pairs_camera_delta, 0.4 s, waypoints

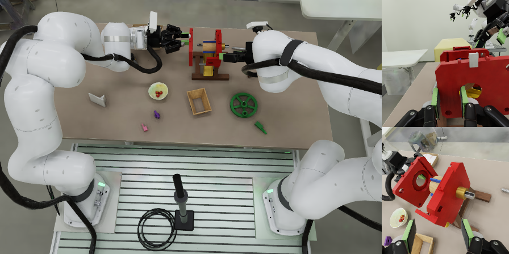R 140 -274 1072, -64 -24 73, 77 -26 58, 73. L -12 -362 1158, 100 1 -2, -2 91 -42, 36. Camera 1076, 1 -38 -92

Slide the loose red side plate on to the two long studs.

R: rotation rx=+0.0 ry=+0.1 rz=+0.0 grip=-1 | L: position x=+11 y=+0 z=+7 rotation rx=+2.0 ry=-0.6 rz=-0.3 grip=-36
